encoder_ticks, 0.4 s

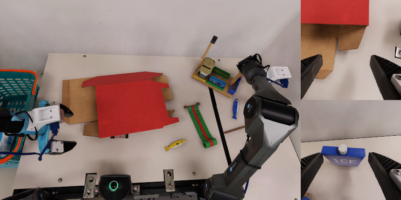R joints -20 118 -88 -54 63 102, 367 -595 94, -6 -75 -66, -100 8 0, 91. L joints 15 75 -39 -42 66 117, 221 200 89, 16 -59 -79, -98 -19 -5, 92. Camera 2 -1 711, 47 -12 -88, -5 -99 10
1819,3393,1046,1437,2764,3207,91,2224,2907,1608,1574,2795,3376,92

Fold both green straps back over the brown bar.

1862,3215,1152,1582,2755,2953,66,2224,2907,1608,1574,2795,3376,92
